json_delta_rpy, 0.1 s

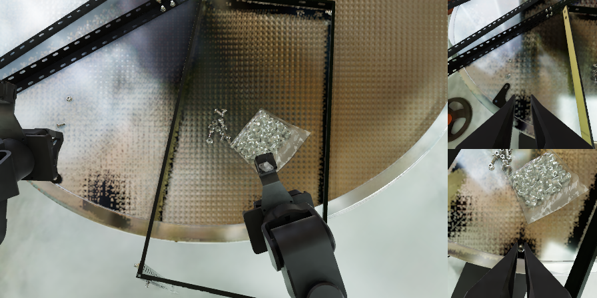R 404 -81 14, 48 18 -86, 35 -94 0, 11. L 478 271 103, 67 -1 -75, 0 -100 1, 26. Camera 264 -45 607, 38 7 -92, 6 -100 -5

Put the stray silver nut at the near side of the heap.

{"right": {"position": {"x": 3.4, "y": 3.7, "z": 11.2}, "rotation": {"roll": 0.2, "pitch": 0.2, "yaw": 0.8}, "grip": 0.00}, "left": {"grip": 0.28}}
